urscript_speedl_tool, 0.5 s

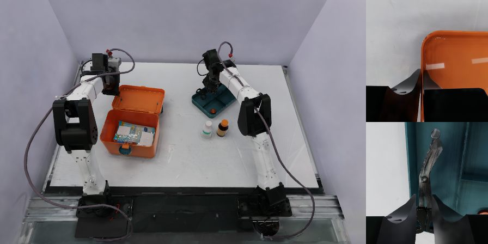R 157 874 738, 14 86 49, 65 29 -70, 16. L -276 835 668, 10 80 59, 99 -6 -9, 2. Camera 940, 3 85 52, 100 -3 0

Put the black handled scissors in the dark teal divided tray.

speedl(in_tool([-0.023, 0.019, 0.047, -0.04, -0.03, -0.01]), a=5) # right
rq_move(251) # right
speedl(in_tool([0.000, 0.000, 0.000, 0.00, 0.00, 0.00]), a=5) # left
rq_move(255) # left
